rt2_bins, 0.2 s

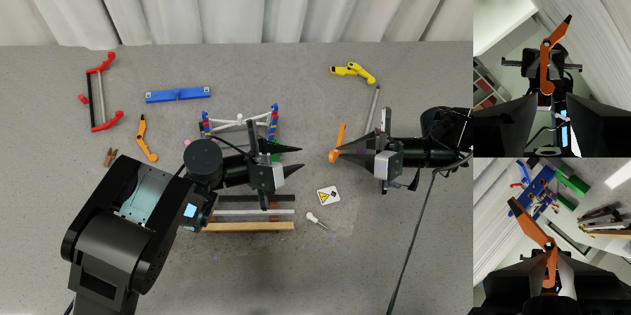R 385 -198 156, 22 93 -30, -77 -2 -64, 12. L 371 -99 182, 14 -99 -3, 81 9 58, 29. Camera 148 36 761, 37 -4 -93, -9 -100 0

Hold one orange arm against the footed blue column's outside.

0 127 129 128 129 127 129 255 128 122 128 128 125 123 168
